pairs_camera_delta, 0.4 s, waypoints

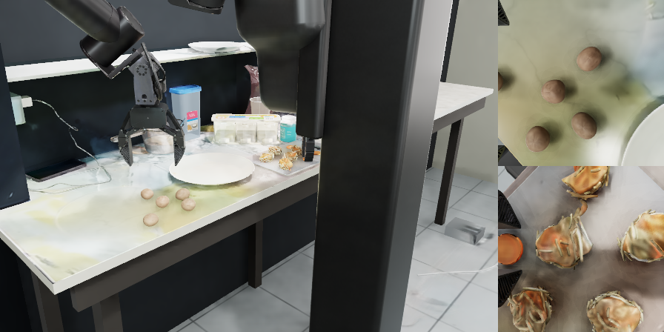R 190 -32 1455, 0 93 36, -2 -36 93, 40. L -229 9 1082, -1 93 37, 100 0 2, 103. Camera 517, 1 -93 -36

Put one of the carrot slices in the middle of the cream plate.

R: position x=+0 y=+0 z=+0 grip=-21 | L: position x=+7 y=+43 z=+44 rotation rx=-0.6 ry=+0.2 rz=-0.1 grip=-22
